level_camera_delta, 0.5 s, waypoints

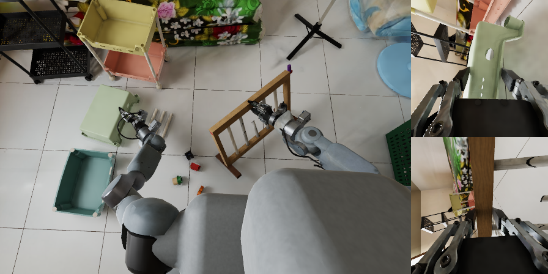R 199 900 405, -60 45 66, 28 89 -35, 37. L -432 1100 464, -67 25 70, 38 92 4, 63. Camera 1201, 0 96 28, 100 0 0

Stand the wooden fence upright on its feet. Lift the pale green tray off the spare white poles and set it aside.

R475488522526527516463 L480523505500500501461
